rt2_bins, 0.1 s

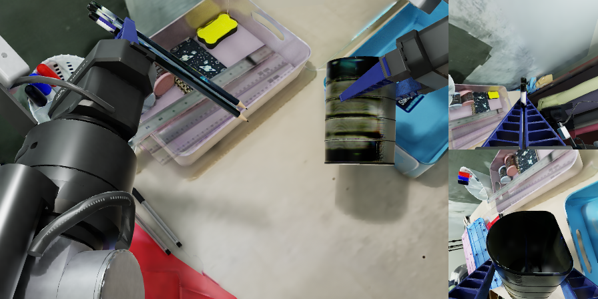R 272 -305 158, 60 44 -67, -33 -62 -71, 78. L 482 -120 337, 51 -85 -14, -47 -42 77, 5. Camera 211 104 724, 26 -38 -89, -83 -56 0

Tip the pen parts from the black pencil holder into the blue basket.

0 130 135 130 118 124 138 163 128 128 128 128 128 128 255
